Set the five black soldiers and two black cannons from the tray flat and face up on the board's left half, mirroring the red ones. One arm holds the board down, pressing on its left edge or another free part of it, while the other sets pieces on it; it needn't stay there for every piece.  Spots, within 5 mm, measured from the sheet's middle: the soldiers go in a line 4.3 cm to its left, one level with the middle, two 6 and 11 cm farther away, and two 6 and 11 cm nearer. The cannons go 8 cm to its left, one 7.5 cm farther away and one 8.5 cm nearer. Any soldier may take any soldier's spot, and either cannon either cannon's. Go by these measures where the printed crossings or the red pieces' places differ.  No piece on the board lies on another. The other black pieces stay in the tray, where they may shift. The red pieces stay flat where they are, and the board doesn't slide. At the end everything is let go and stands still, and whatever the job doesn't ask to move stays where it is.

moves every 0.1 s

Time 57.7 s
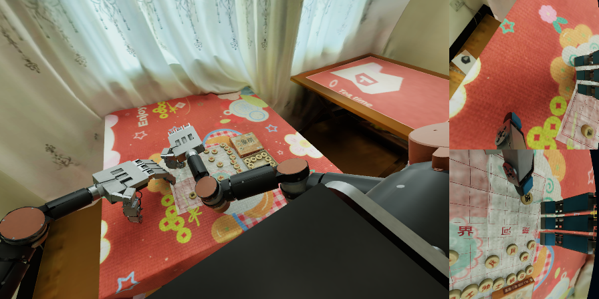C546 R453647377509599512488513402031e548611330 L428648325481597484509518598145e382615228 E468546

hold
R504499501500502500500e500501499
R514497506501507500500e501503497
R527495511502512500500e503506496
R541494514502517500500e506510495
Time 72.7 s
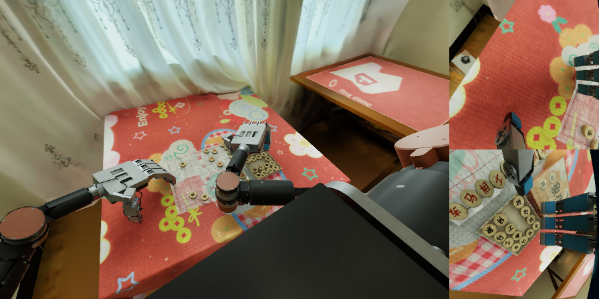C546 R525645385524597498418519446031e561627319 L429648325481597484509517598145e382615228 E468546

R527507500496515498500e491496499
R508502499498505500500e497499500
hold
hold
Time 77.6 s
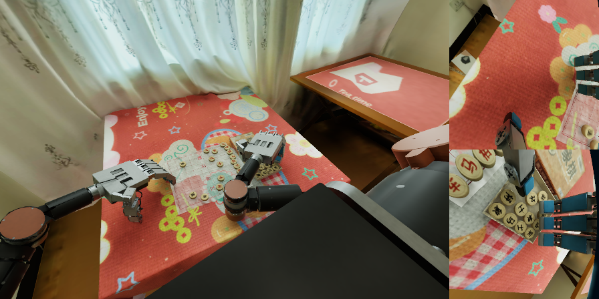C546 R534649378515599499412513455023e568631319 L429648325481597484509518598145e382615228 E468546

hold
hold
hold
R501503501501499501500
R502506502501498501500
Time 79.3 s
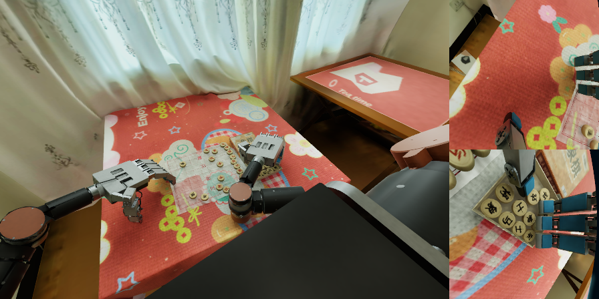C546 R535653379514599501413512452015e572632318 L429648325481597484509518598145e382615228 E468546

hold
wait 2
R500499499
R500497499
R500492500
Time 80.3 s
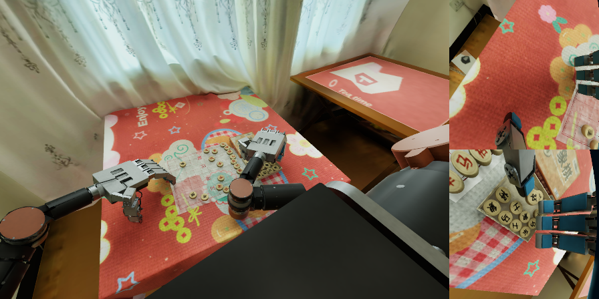C546 R536647379514599500413512452015e571631320 L429648325481597484509518598145e382615228 E468546

R500489501
R500494500
hold
hold
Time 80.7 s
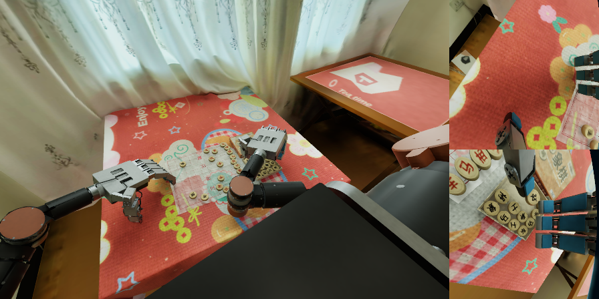C546 R536645379514599500413512452015e571631321 L429648325481597484509518598145e382615228 E468546

hold
R497499502500498500500e500500501
R490497506501494500500e502499503
R482495511502490500500e504499506
R473494515503485501500e507499508
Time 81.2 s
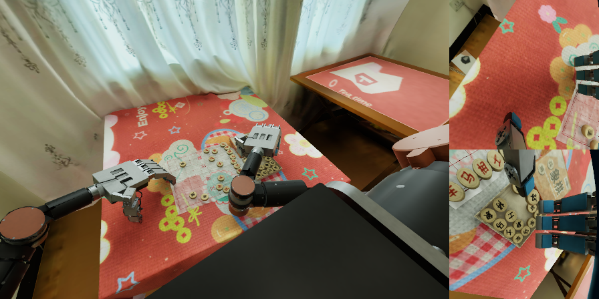C546 R529643383513599504420513441015e572630323 L429648325481597484509518598145e382615228 E468546

R465493515504480501500e510499510
R458492512504477500500e511498512
R453492508504475500500e512497513
R450493500503472500500e514497513
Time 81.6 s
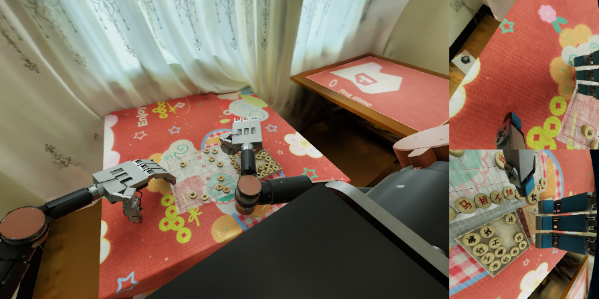C546 R509640387508599514448517416015e577629328 L429648325481597484509518598145e382615228 E468546

R448495491502470499500e515496513
R450499482502470499500e515495514
R453502473501470498500e515495513
R459506466500471497500e514495512
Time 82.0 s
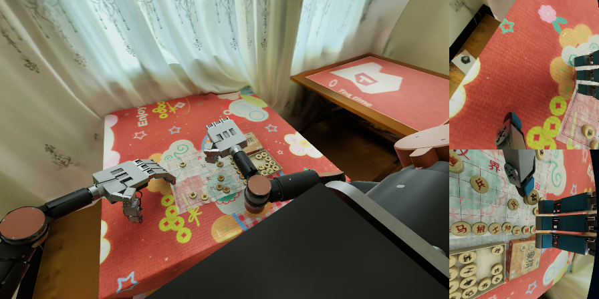C546 R486640377502598519493519402015e584627334 L429648325481597484509518598145e382615228 E468546

R466508461499472497500e515495512
R474510458499474497500e514495511
R482511458498477497500e513495509
R488512461498480496500e511495508
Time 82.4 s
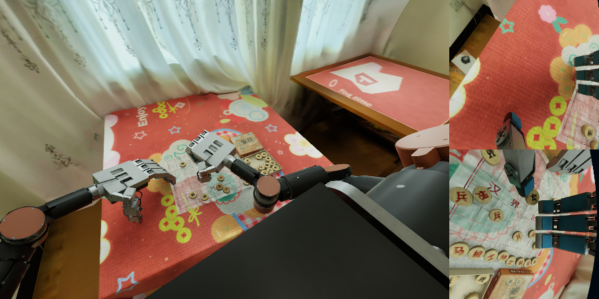C546 R476644360500599517528516406015e589625338 L429648325481597484509518598145e382615228 E468546

R493510467498484497500e509496506
R497507476498488498500e507497504
R499504487499494499500e504498502
R500502496e501500501
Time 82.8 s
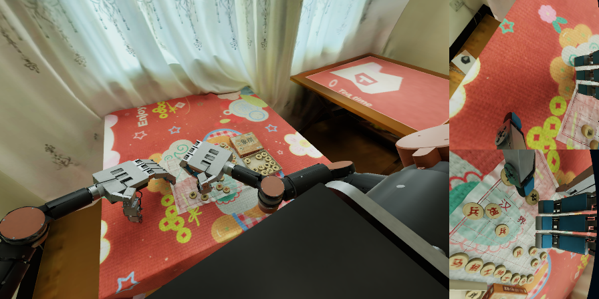C546 R474647349500599515546513412015e592624340 L429648325481597484509518598145e382615228 E468546

hold
hold
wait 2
R500505499
R500510499
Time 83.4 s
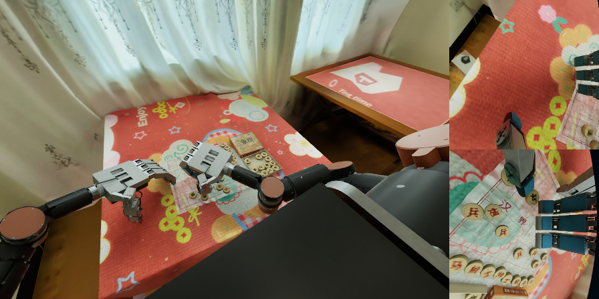C546 R473648349500599515546513412015e592624339 L429648325481597484509518598145e382615228 E468546

R500507500
R500506500
R500509500
R500509500
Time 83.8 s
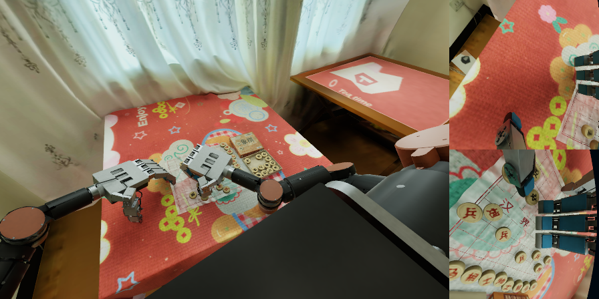C546 R473652349500599514546513412015e592625339 L429648325481597484509518598145e382615228 E468546

R500506500
R500504499
R500503499
hold
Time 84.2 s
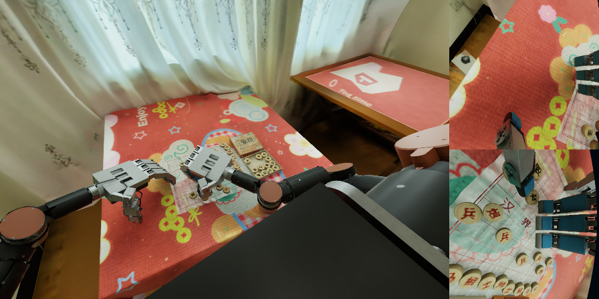C546 R473653349500599515546513412015e593625338 L429648325481597484509518598145e382615228 E468546

R500501500500499500514
R500501500500499500514
R501500500500500499506
hold
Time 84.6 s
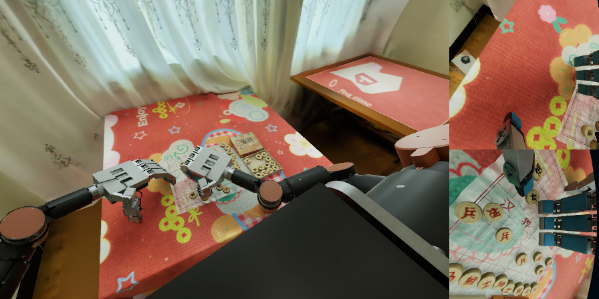C546 R473653349501599515546513412023e593625339 L429648325481597484509518598145e382615228 E468546

hold
hold
R500498500
R500496500
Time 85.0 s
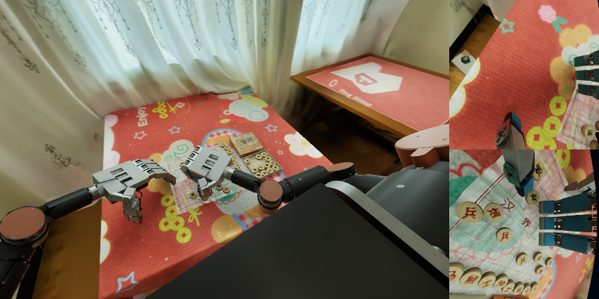C546 R474652349501599515547512412025e593625339 L429648325481597484509518598145e382615228 E468546

R500492500
R500488500
R499487500500500501507
R499487500500500501507
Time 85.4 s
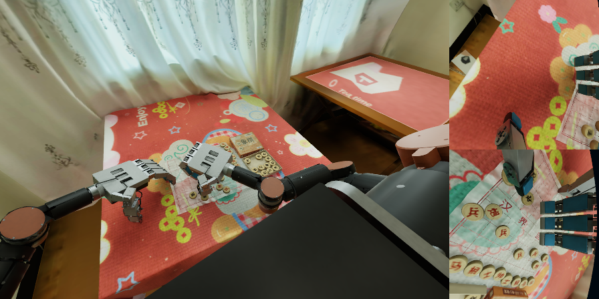C546 R474648349500599515546513412029e592624340 L429648325481597484509518598145e382615228 E468546

R500493500
hold
hold
hold
R500500504500502500500e499500500
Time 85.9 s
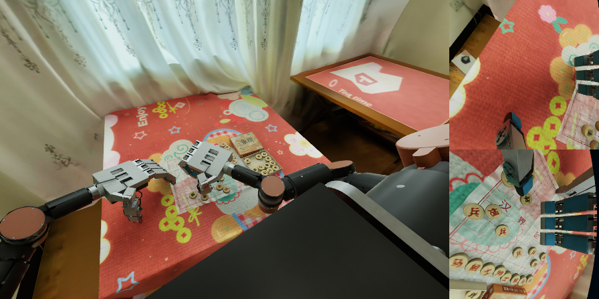C546 R474646349500599515546513412030e592624340 L429648325481597484509518598145e382615228 E468546

R502498513500506500500e497501499
R504496524501510501500e495501498
R507496533502514501500e493502497
R513495541502519501500e490502496
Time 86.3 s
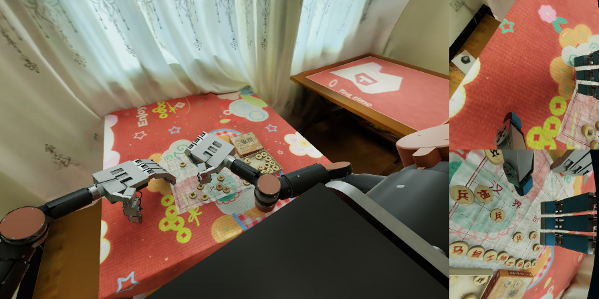C546 R477645362502599517528515405031e589624339 L429648325481597484509518598145e382615228 E468546

R519494545502522501500e489502495
R526495546502524500500e487503494
R533496544502527500500e486503494
R539497540501528500500e485502494
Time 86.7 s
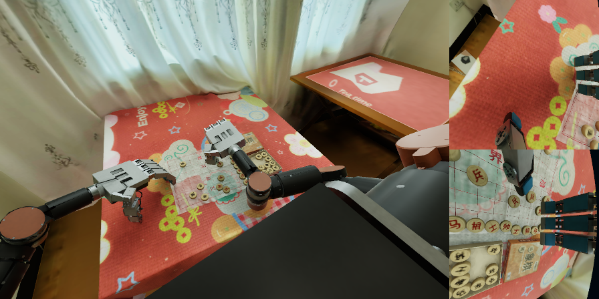C546 R490643383509598517488518402031e584625336 L429648325481597484509518598145e382615228 E468546

R544499533500529499500e485502493
R549501525500529498500e485502492
R550502516499528498500e487502492
R550504508498527498500e487501493
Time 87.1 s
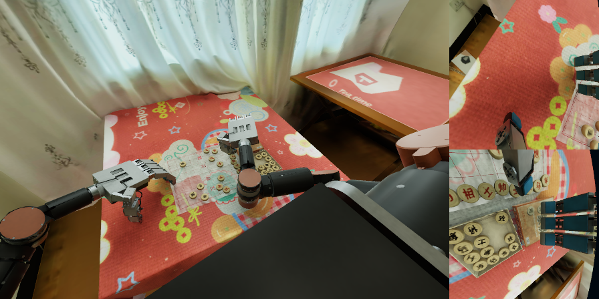C546 R513643393519598510446519418031e577626333 L429648325481597484509518598145e382615228 E468546

R546504500498525498500e488501493
R541504494497523498500e488501493
R535504490497519498500e491501494
R528504490498515498500e493501495
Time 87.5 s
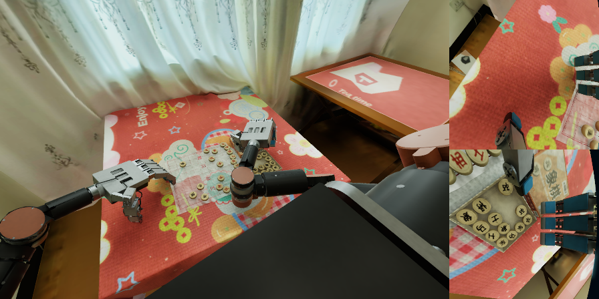C546 R531645390524597499423518439031e573626331 L429648325481597484509518598145e382615228 E468546

R520503491498511498500e495500496
R511501494499506499500e496500498
R503500498e499500499
hold
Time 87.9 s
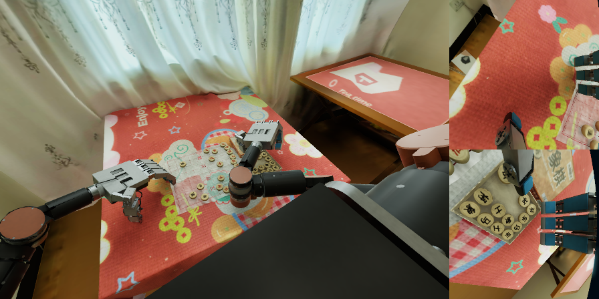C546 R535646388525597496418519445031e572627330 L429648325481597484509518598145e382615228 E468546

hold
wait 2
R504502501500500497483
R509504501500499495484
R511505501501499495500
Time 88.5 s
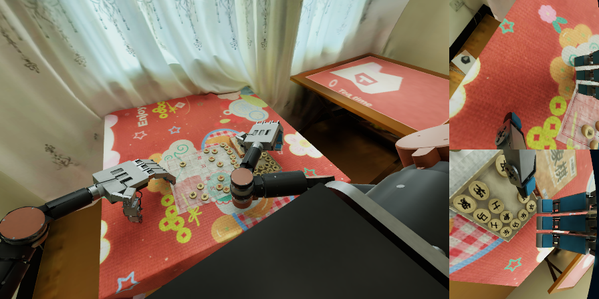C546 R537646388529596496419522445014e573627330 L429648325481597484509518598145e382615228 E468546

R511505501501499494500
R510504501501499494500
R510504501501499495500
R506506500500499497500
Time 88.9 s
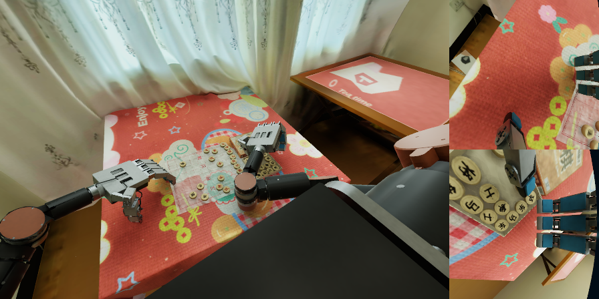C546 R542649389537593498423530444015e577628330 L429648325481597484509518598145e382615228 E468546

R502508500
R500505500
R500502500e499503494
R499501496e497504492
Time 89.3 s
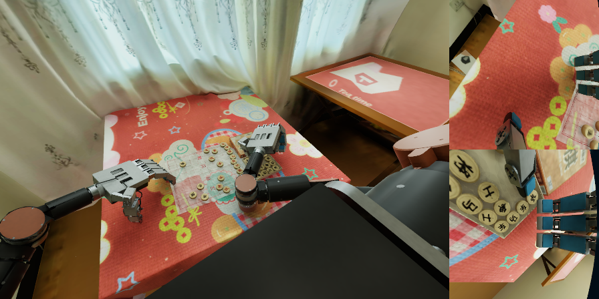C546 R542650388538593498423530444015e577629328 L429648325481597484509518598145e382615228 E468546

R497501491
R497500490
R497500491
R496501491
